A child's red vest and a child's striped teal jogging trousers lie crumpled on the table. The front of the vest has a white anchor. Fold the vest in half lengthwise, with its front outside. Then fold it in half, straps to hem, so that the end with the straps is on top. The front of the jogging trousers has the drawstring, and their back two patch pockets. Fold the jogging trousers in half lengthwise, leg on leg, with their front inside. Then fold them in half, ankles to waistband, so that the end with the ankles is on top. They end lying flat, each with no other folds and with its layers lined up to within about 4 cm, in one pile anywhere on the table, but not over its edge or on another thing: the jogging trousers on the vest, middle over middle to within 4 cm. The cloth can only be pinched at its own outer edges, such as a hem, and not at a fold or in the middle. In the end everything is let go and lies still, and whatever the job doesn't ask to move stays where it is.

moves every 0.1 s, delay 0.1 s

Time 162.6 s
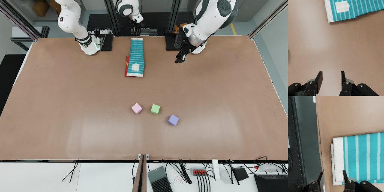C571 R478726497499600501497501400040e404576460 L555668371476597507529500596040e610570477

R502499501 L505505504
L502500501
hold
L499498499
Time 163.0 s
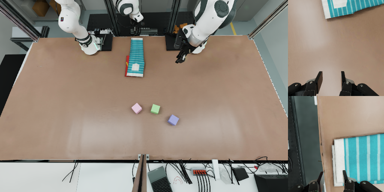C571 R479725498500600500497500400040e404576461 L557668372478597506530501595040e609571478

hold
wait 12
R499506500
R499512499501501500500
R498522499
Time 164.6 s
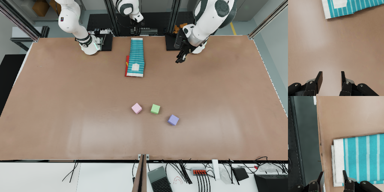C571 R478727497499600500496500400040e406577461 L557668372478597507530500595040e609571478

R499529499501502500500
R501530499501502499500
R502527501
R504519503
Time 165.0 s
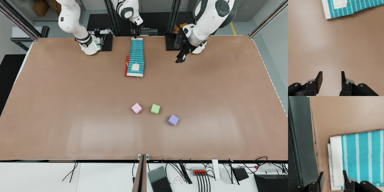C571 R476735496498600500495499400040e410580460 L557668372478597507530501595040e609571478

R505511505
R506505505
R506502505501500497500
R505502504501500497460
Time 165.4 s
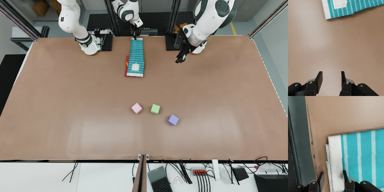C571 R477736496498600499494499400040e412581460 L557668372477597507530500595040e609571478

R505502504502500498460
R505502504502500498460
R502504504502500498474
R500505503501500499488
